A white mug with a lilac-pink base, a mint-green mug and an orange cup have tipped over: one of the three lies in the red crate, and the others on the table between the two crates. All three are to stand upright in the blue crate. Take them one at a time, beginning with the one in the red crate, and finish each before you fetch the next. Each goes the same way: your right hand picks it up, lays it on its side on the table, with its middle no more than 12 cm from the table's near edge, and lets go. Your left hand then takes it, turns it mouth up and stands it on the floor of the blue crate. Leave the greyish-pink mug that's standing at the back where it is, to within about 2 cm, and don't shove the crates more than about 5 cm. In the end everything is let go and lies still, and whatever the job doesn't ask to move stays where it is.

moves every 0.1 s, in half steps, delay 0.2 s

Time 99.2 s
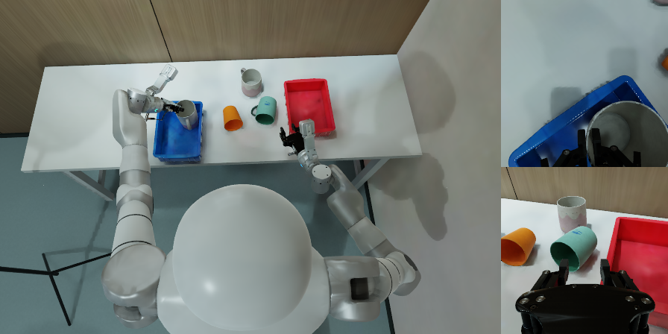C569 R532763390467534588406499465037e597735264 L429773419533582547586494450007e420713310

hold
hold
L500498500500500498519
L500496500500500498519
L498498498500500500515
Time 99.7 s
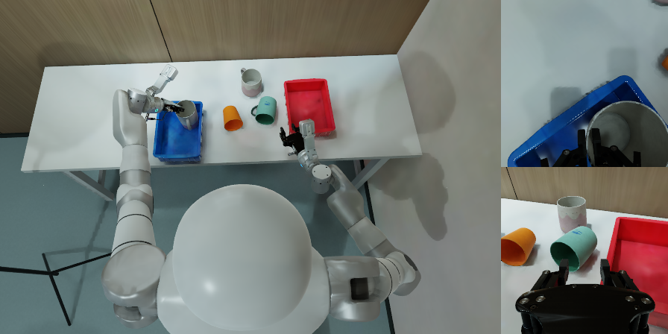C569 R532763390467534588406499465037e597735264 L429772419534581548586494449008e420713310

hold
L496502497
L496504497
L496504497
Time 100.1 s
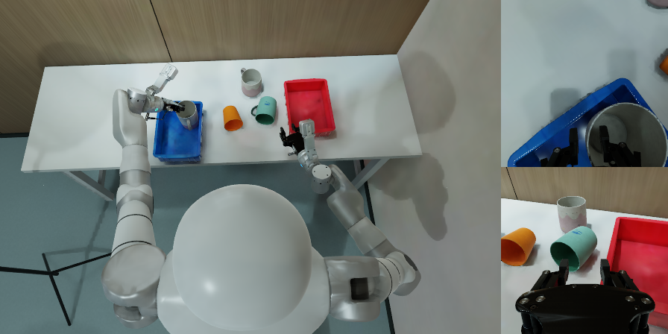C569 R532763390467534588406499465037e597735264 L430772420534581548586494449023e420713310

L496504497
L496502497
L498502500
hold
hold
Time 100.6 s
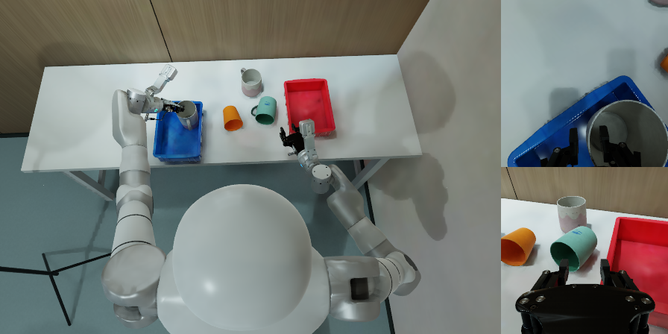C569 R532763390467534588406499465037e597735264 L429772419534581548586494450023e419713309

hold
hold
L498488498
L497480495
L492470490505500503500
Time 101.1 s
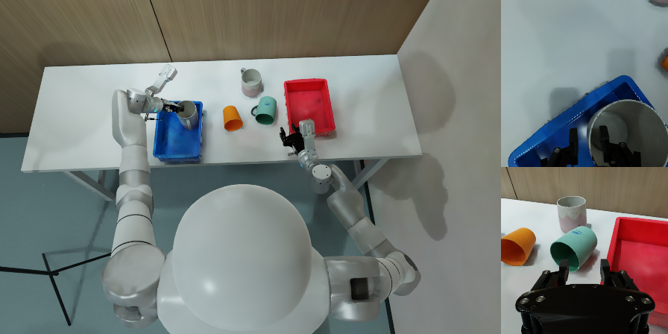C569 R532763390467534588406499465037e597735264 L429771419534581548586494450023e419714309

L490466488509502506500
R481508502 L493468472522504511500
R462518507 L498468461533506517500
R433528511 L506482438541506520500
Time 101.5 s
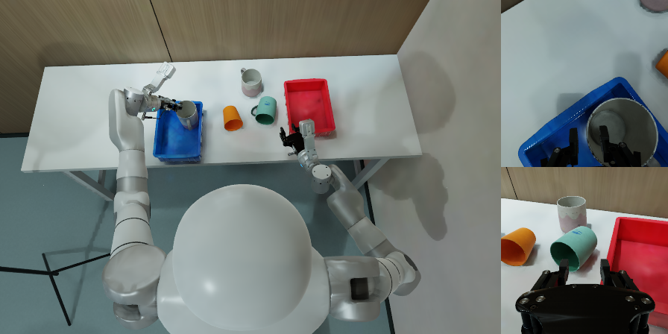C569 R532763390467534588406499465037e596736265 L428764418532579553586500448023e416719304

R418534514 L512484429543506521500
R398540518 L517494424545508521514
R389544525 L517494426546508524514
R389544527 L514500429544506523510
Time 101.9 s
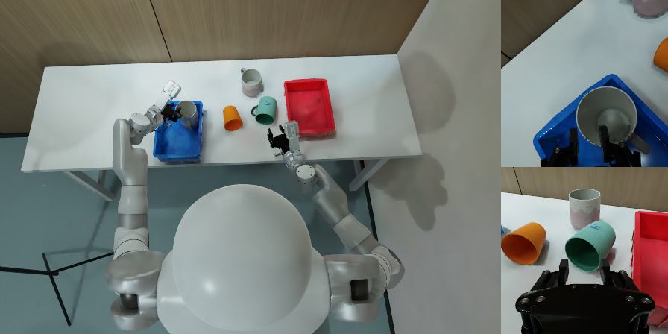C569 R516771392467535588406500465037e585741270 L430757406523560576580533450027e413738280

R397542526 L517500436544508523500
R421536529 L513502444545508521500
R437532530 L513502447545508521500
R463524531 L509506457541506520500
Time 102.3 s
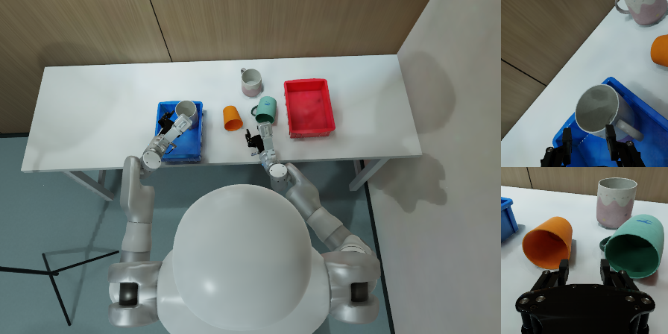C569 R496781397467535588406499465037e569745278 L433754395520533592569562463037e414745257

R476516528 L509508463539506520500
R491506516 L505508473535506519500
R495498505 L505512476531506518500
R498496502 L500510488518502510500
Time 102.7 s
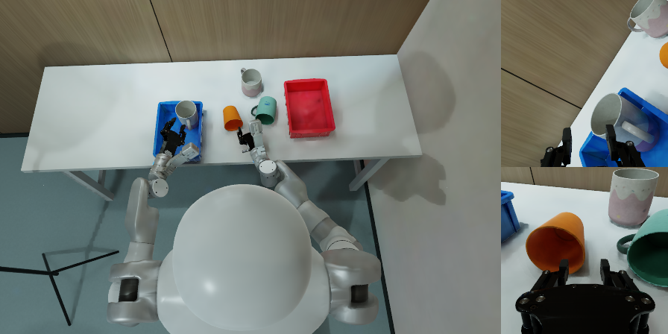C569 R491785402467535588406499465037e562744283 L435752388521506598557580483037e414746245

R498494502 L499512496
R498494502 L500504500
R498494502
R498496502
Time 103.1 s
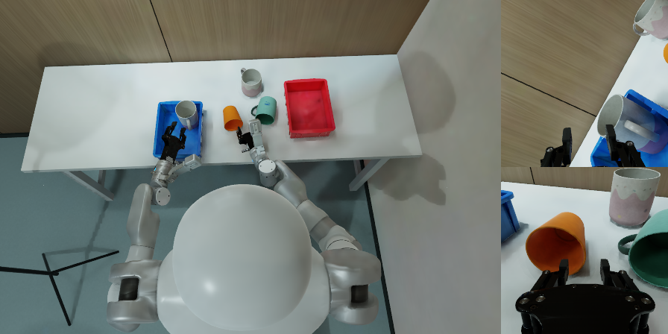C569 R491785402467535588406499465037e561744283 L435753387522499598554584489037e413746243

hold
hold
hold
hold
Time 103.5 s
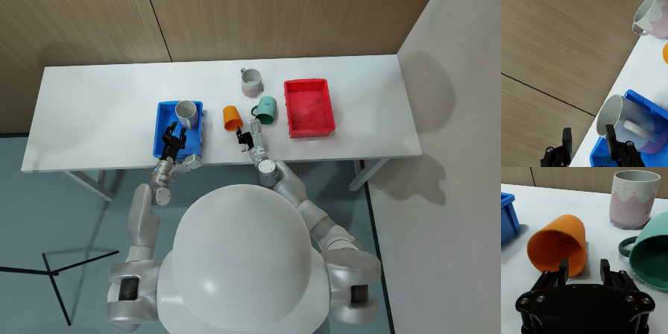C569 R491785403467534588406499465037e561744284 L436753387522499598554584489037e414746243

R495500513
R490500529
R493498523502500502500
R494500519
R494508519
R494504521
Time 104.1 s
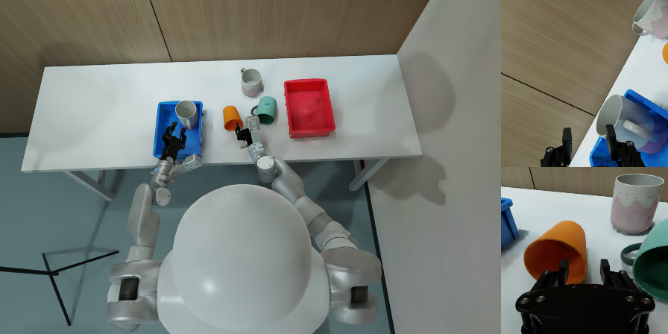C569 R490785407467533588406498465037e558743287 L436753387522499598554584489037e414746243

R495502517
R498500512
R496500511500500500482e500488518
R498504512500500500482e500488520
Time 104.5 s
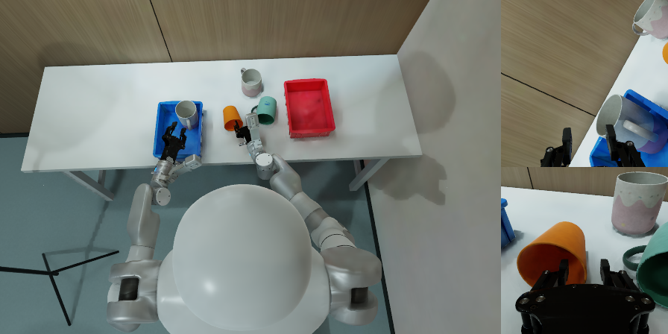C569 R488786410466533588406498465037e555741290 L436753387522499598554584489037e414746243

R499504516500500498488
R502504511
R497500504500500500479
R500500502500500500479
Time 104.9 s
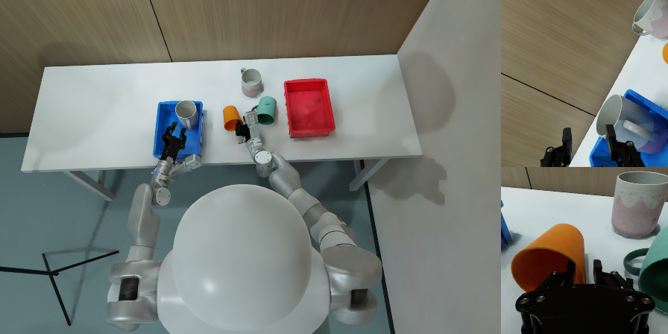C569 R488786412467533588406498465021e554739292 L436753387522499598554584489037e414746243

R500502502500500500489
hold
hold
hold
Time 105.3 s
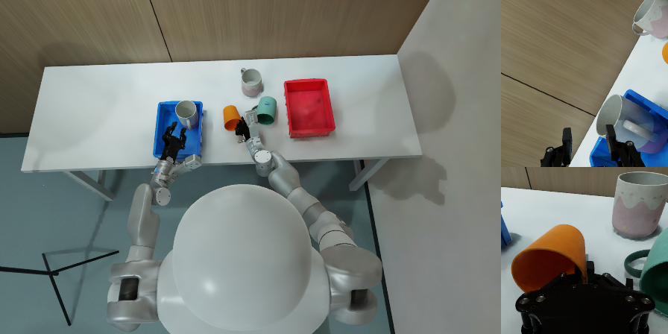C569 R488786413467533588406498465005e554739293 L436753387522499598554584489037e414746243

R498480500
R498462500
R496444481
R495436462
R480460425
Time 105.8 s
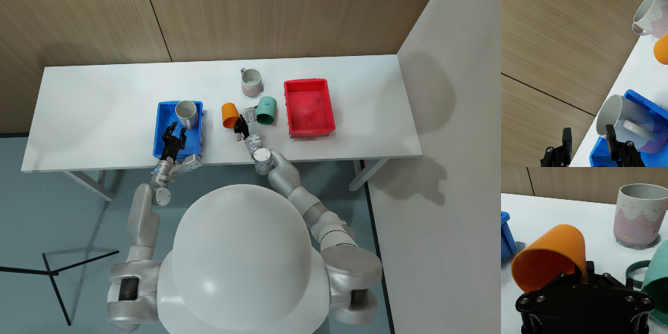C569 R487779412467533589406498465004e557740291 L436753387522499598554584489037e414746243

R474490397498502500497
R472534394
R475552413
R490556449498502500497
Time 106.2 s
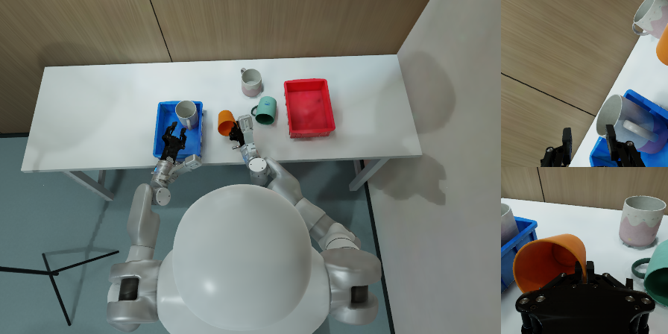C569 R482774395467533589406498466004e561744283 L436753387522499598554584489037e414746243

R495548473
R498536489
R499528494
R501520496
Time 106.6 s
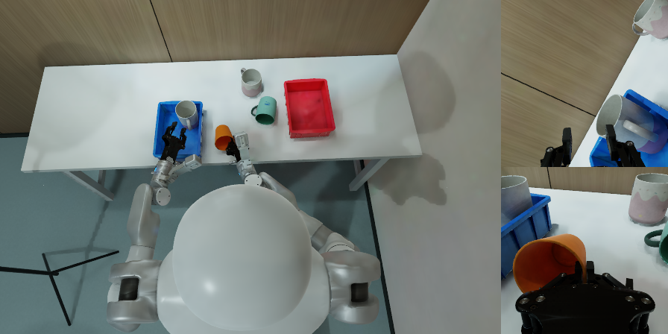C569 R480783389468533589406498467004e560747278 L436753387522499598554584489037e414746243

R503522496
R503522496e502496509
R503520495e505496507
R505518495
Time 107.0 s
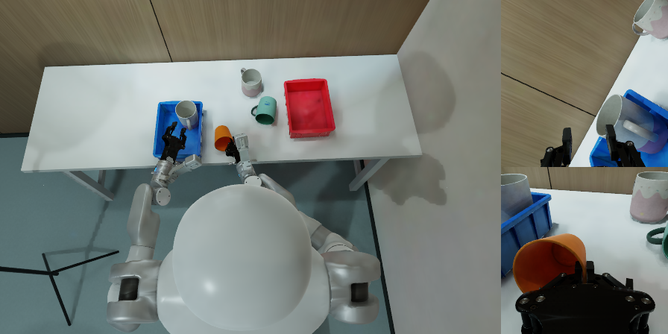C569 R479783389468531589406497467004e560747278 L436753387522499598554584489037e414746243

R507518495
R507518495
R507518495
R507518495
R507518495
R507518493497502495529
R507518493497502495529
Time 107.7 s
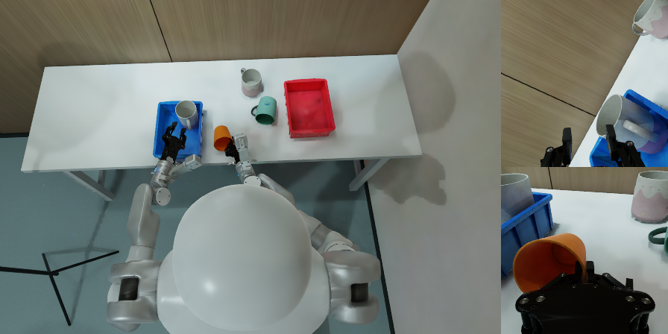C569 R479783389468531589406497467004e560746279 L436753387522499598554584489037e414746243

R505514495496500497522
R504504499500500500506
R504502499
hold
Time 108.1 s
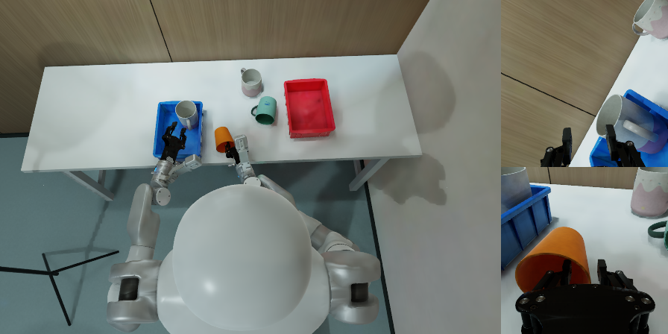C569 R480786388469533589406498467031e560746278 L436753387522499598554584489037e414746243

hold
hold
hold
hold
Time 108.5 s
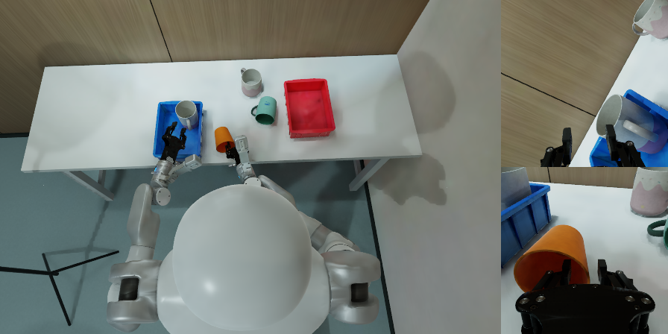C569 R480786388469533589405498467031e560746278 L436753387522499598554584489037e413746243

hold
Le471488502
Le443476509
Le432468515
Le431464519
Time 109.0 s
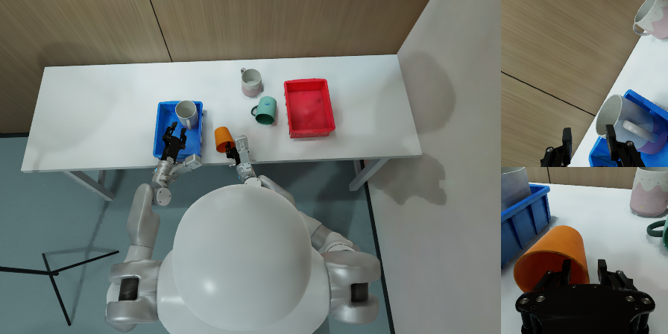C569 R480786388469533589405498467031e560746278 L435754387521499598554583489037e409744244

Le428458522
L496504497e425452528
L495506497e424446532
L493508496e435450530
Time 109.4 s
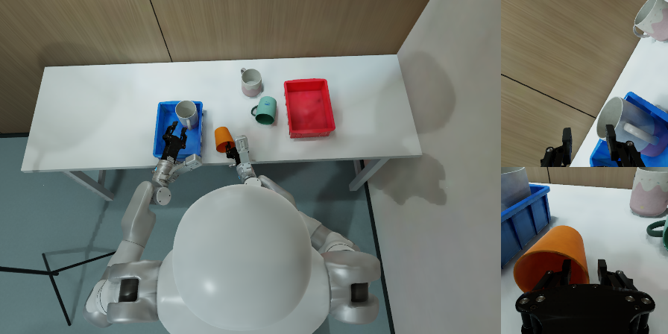C569 R480786388469533589405498467031e560746278 L436753387522498597554583489037e399738247

L491508496
L489508496
L490506498
L492504498
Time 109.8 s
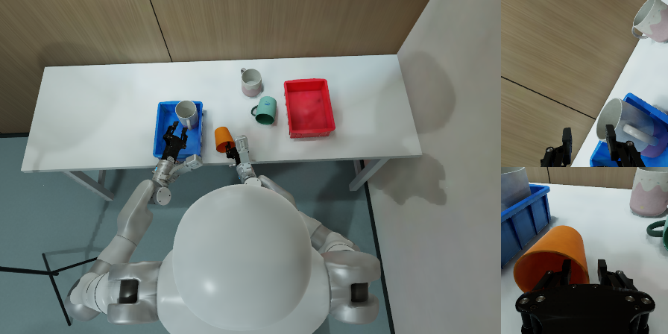C569 R480786388469533589405498467031e560746278 L436753387523499597553584488037e393734250

L494502499
L496502499
hold
hold
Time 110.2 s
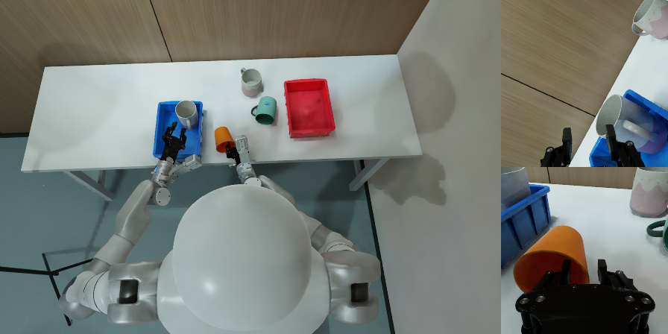C569 R480786388469533589405498467031e560746278 L436753387522499598554584489037e391732251

hold
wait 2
R506494481 L511488494
R512490462 L520476490500498500500
R537480458502500488500 L548504475
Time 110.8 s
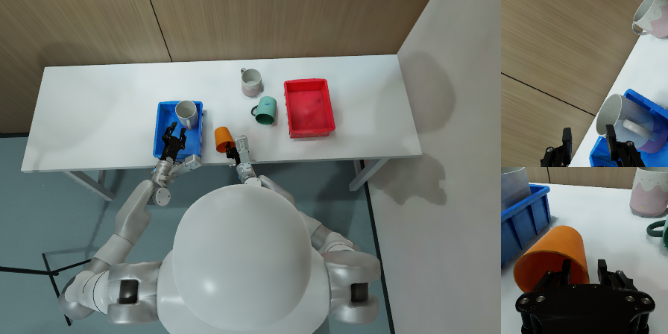C569 R481785387469532589405498468031e562746277 L436752386521499598553584489037e391732251

R558472465506502479500 L570538465498498500500
R584454486511504476506 L590572457496496499500
R598450499511504474506 L598578456
R609444514514504470505 L594586460498498498500
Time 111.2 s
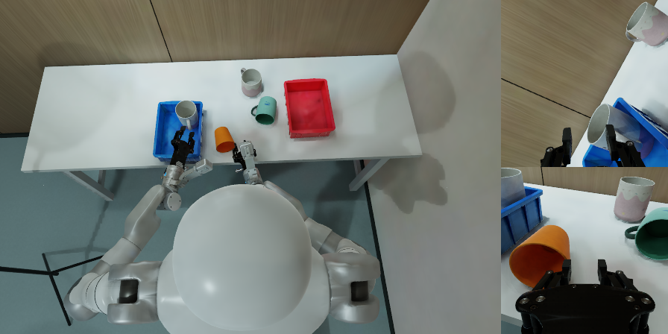C569 R492779381474531592405510470033e572745273 L448757381519499598553584491037e396736249

R611444518515504468500 L586582466498496498500
R610444520516504469500 L572572478
R610440522516504469500 L562562488
R604446523515506468500 L537538507
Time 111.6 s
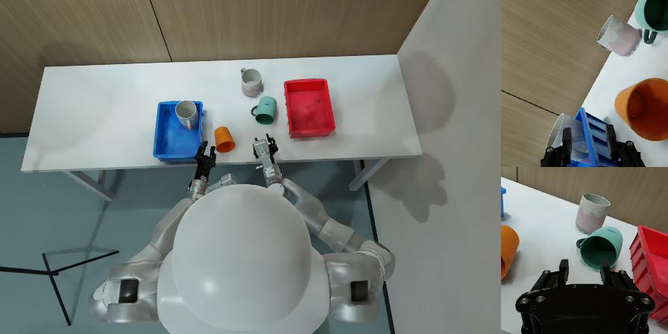C569 R514767384483525595409533475037e587740272 L465772374517499599554584491037e408743249

R598448522516506469500e549468491 L523522519
R578458518515506468500e536474493 L509508516
R567470511512506470500 L505502505
R547476509511504474500
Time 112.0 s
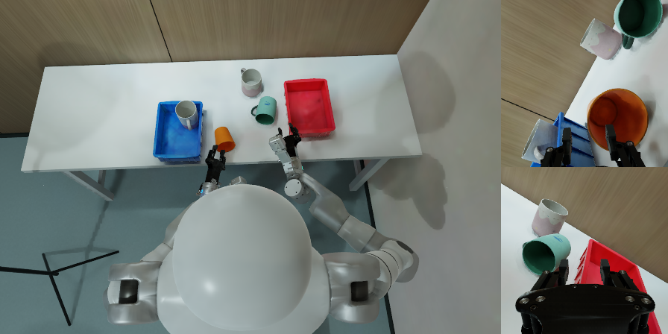C569 R534757388492517598418555484037e597733271 L469778376516500599554584491037e414746252

R535482509511504476500
R517494505505502487500
R508502502
hold
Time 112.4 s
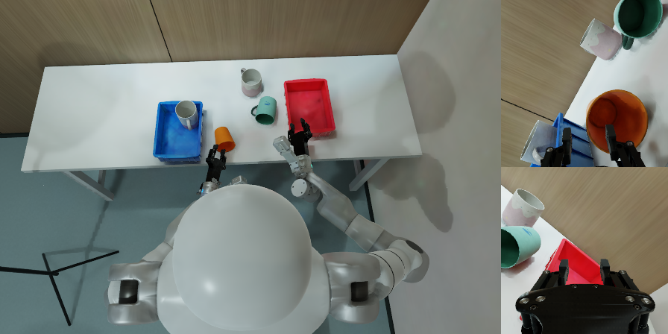C569 R541753390496510599426567490037e601730271 L470778376516500599554584491037e414746252

hold
hold
L501504516500498500500
L502506531
L501500525
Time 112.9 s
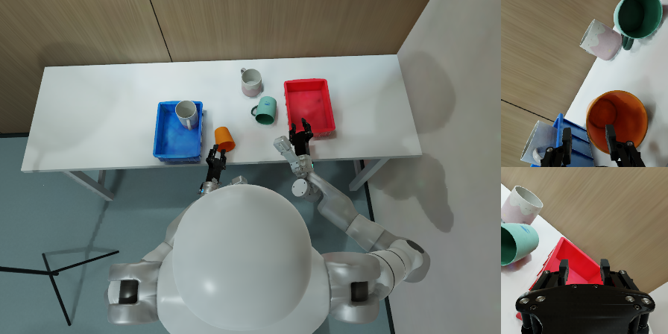C569 R541753390496510599427567490037e601730271 L470778377516500599554584491037e415746253

L498500522500498500500
L498504522
L497500524
L498500522
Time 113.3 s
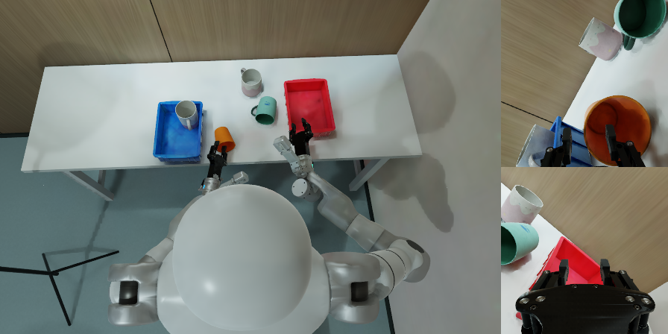C569 R541753390496511599427567490037e601730271 L470779382516500599554584492037e417747256

L497500514
L497500514500498500483
L497502516498498500483
L496502518500500500488
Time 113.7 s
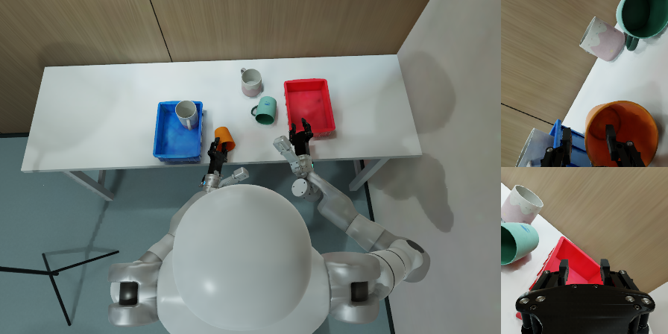C569 R541753390496511599427567490037e601730271 L471779384515500599554584492033e419747259

L496500511
L496500507500498500479
L497498505500498500479
L497500505500500500489
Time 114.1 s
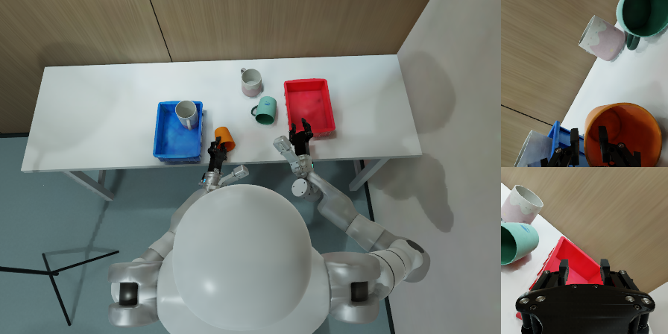C569 R541753390496511599427567490037e601730271 L471779387515500599554584492012e419747260

L498502502
hold
L496502501
L496502501
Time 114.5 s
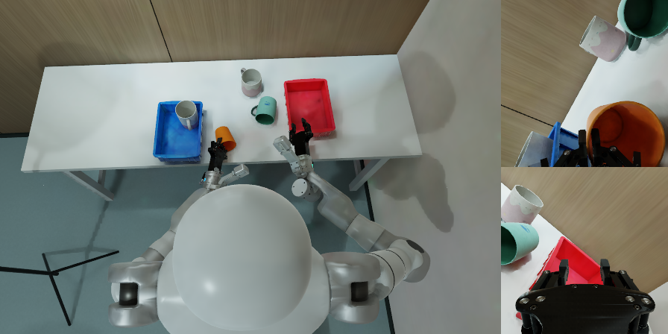C569 R541753390496511599427567490037e601730271 L470779387515500599554584492005e419747260

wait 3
L498488500490500498496
L498476500481500494496
L498458498469500490496
L500442498464502489496
L492416500460504488496
L483406503458504487496
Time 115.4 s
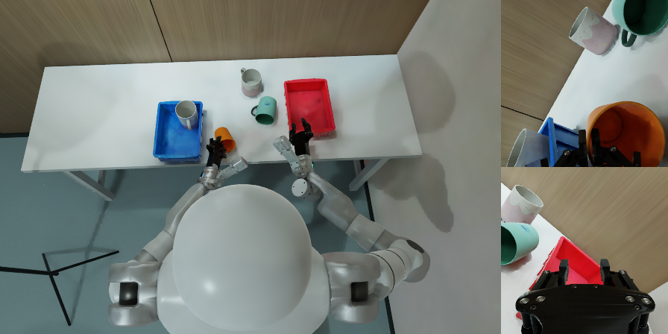C569 R541753390496511599427567490037e601730271 L470774387516522596558577473005e413745260

L459398510458502485496
L442406513456502485496
L417422518456502487496
L406438520455502489496
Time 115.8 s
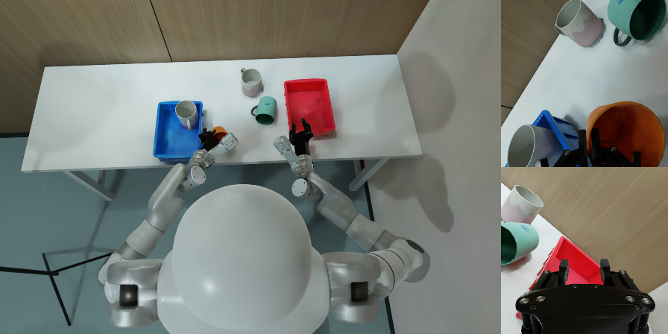C569 R541753390496511599427567490037e601730271 L463760386523554581564555446005e404738268

L396462520453500491496
L398474522455500489496
L406490520455500489496
L417500516455500491496
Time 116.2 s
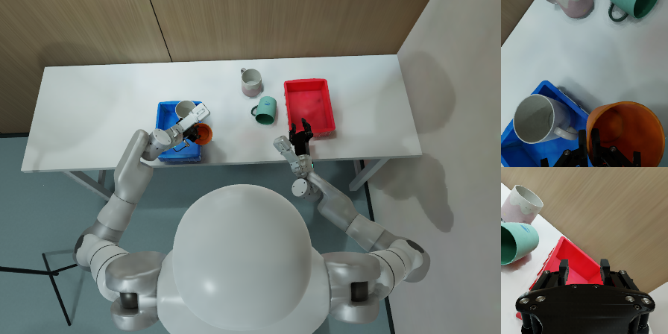C569 R541753390496511599427567490037e601730271 L446753388531576557566525429005e393723281

L436508514457500491496
L451514513461500492496
L474518509471500494496
L490518508478500496496e513458539
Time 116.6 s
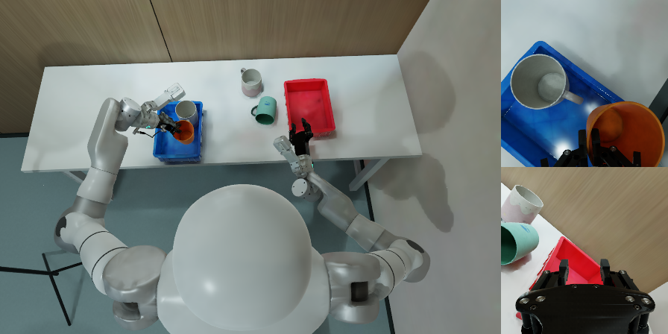C569 R541753390496511599427567490037e601730271 L432756389538588529566496425005e390709292

L501510504490502498496e506472522
L495500505
hold
hold
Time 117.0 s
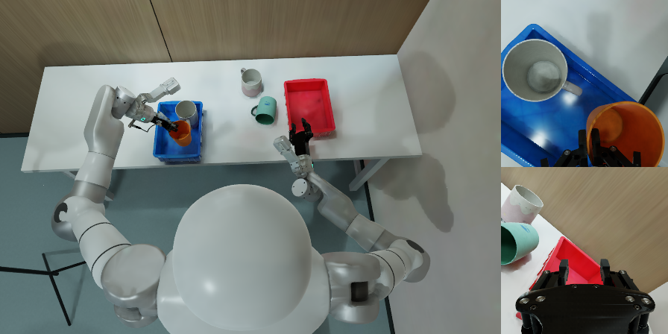C569 R541753390496511599427567490037e601730271 L431758389541589521566487426005e392704298

hold
L500516500
L502530498500498502496
L505554497
L507568497e508514500
L505572495e508512500
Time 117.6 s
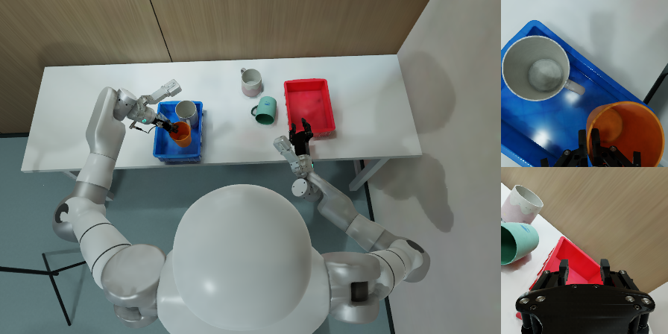C569 R541753390496511599427567490037e601730271 L431763390539590522567489426005e392705298

L499570496
L503554496
L507542495
L504526499
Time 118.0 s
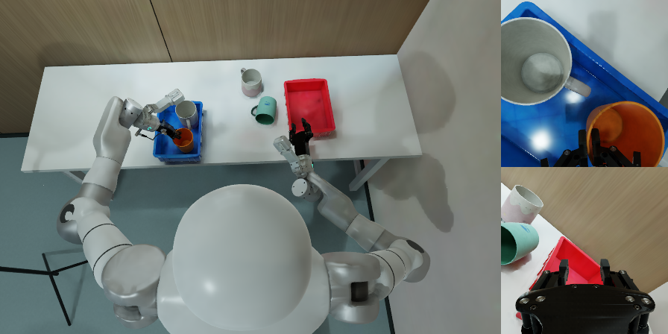C569 R541753390496511599427567490037e601730271 L431776389539590521567489426005e394708297

L504518499
L504508499
L504504499
L502504498
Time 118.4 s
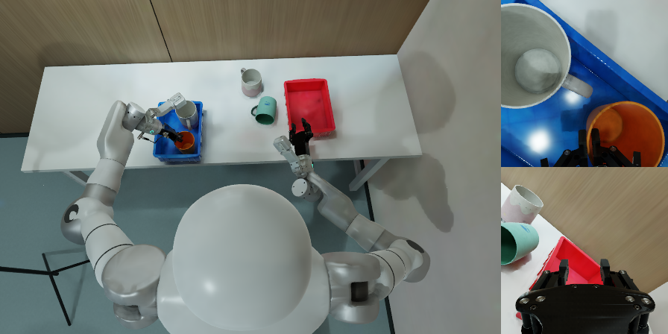C569 R541753390496511599427567490037e601730271 L431779389539590521567488426005e395710298

L502504498
L502504498
L502504498
L502504498
L502504498
L502504498
L502504498
L500502498498500500520
L501502496498500500520
L500500498500500500516
hold
L498496502
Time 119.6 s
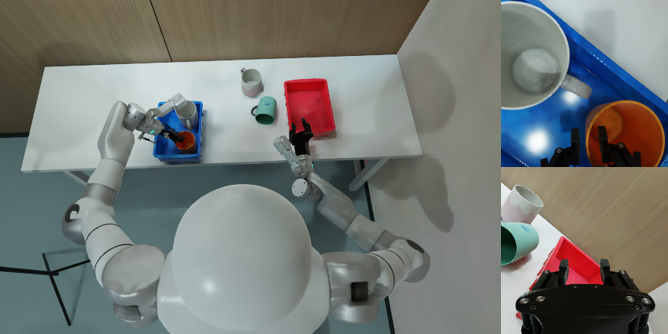C569 R541753390496511599427567490037e601730271 L432780389539590521566488426023e396710298

L498496502
L498496502
L498496502
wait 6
L498494500
L496486499
L494478499
